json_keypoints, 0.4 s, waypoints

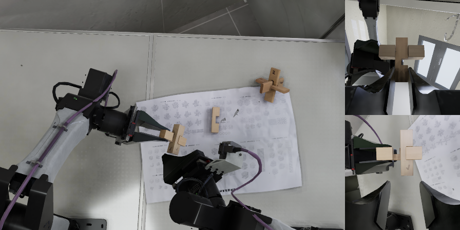R 186 37 172, 77 33 -55, -21 -68 -70, 47. L 244 69 167, -22 -92 -32, 98 -21 -6, 19. Camera 146 42 1028, 17 1 -99, 4 -100 0
{"right": {"points": [94.5, -2.5, 238.6, 193.4, 60.2, 195.8, 179.3, 14.0, 148.8]}, "left": {"points": [270.6, 180.1, 205.3, 263.3, 65.2, 166.2, 225.2, 73.4, 168.6]}}

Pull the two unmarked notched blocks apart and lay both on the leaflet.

{"right": {"points": [113.3, 2.2, 223.1, 213.4, 64.1, 182.1, 200.2, 17.3, 135.0]}, "left": {"points": [270.6, 180.1, 205.3, 254.0, 67.2, 166.8, 234.5, 71.4, 168.0]}}
